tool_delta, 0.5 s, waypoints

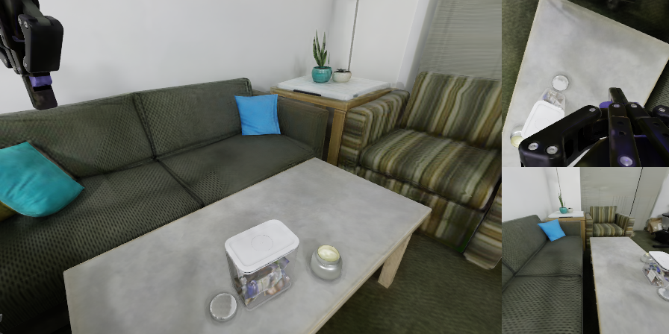R -244 68 292, -6 100 -3, -86 -3 51, 0. Camera 606, -1 49 87, 100 2 0

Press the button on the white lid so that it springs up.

R358405631502498499500
